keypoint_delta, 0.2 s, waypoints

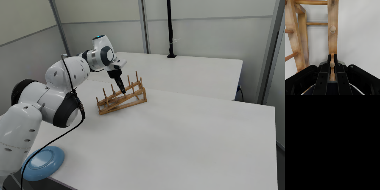R -197 622 1042, 18 98 5, 31 0 -95, 9. Camera 736, -7 54 84, 99 13 0

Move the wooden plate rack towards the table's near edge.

R502504504507498493501498510
